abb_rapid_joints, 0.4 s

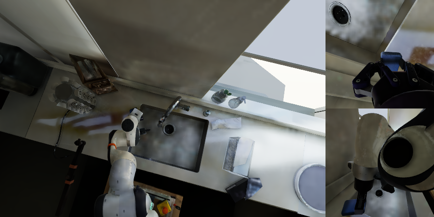R joints 21 18 -1 -129 3 161 -9, 560 219 75, 21 12 -97, -44 90 1, 51. Camera 449 -28 1356, 19 5 -98, 27 -96 0
MoveAbsJ [21.5,17.7,-0.6,-129.3,3.1,161.2,-9.4], vmax, fine, tool0;
g_MoveTo 51.2;

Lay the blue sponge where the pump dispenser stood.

MoveAbsJ [20.1,34.5,-5.8,-103.9,2.7,151.5,-0.6], vmax, fine, tool0;
g_MoveTo 10.9;
